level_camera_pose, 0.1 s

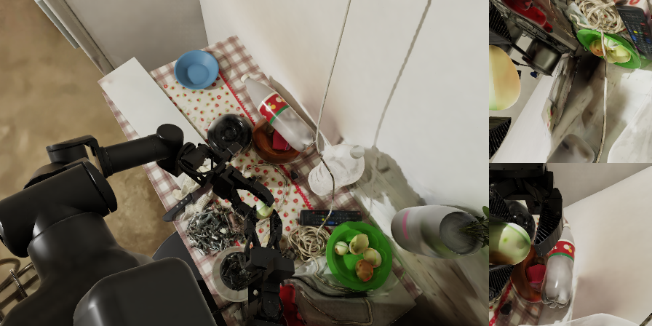R 50 844 97, 4 34 94, 95 29 -15, 45. L 56 847 99, 80 6 -60, 34 -87 36, 81. Camera 1063, 0 96 27, 100 0 0
R513711274504534594595529485045 L514712275580506440534413536081

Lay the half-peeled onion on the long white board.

R513711274504534594595529486000 L515712274579506439534413536040
